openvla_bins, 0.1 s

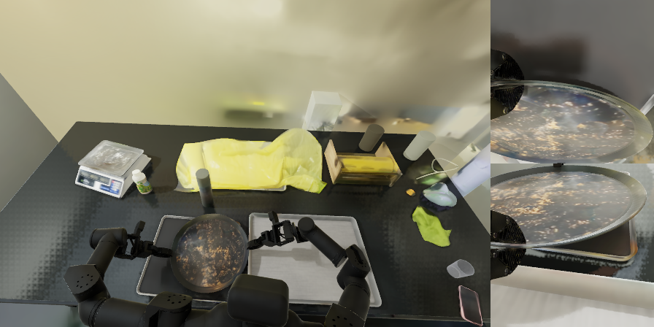R 19 438 1172, -76 47 45, 65 45 61, 5. L -385 463 1137, 72 40 57, 68 -52 -51, 4. Camera 1235, 2 -65 -76

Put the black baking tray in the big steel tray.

123 128 129 128 128 128 0 123 129 127 128 128 127 0
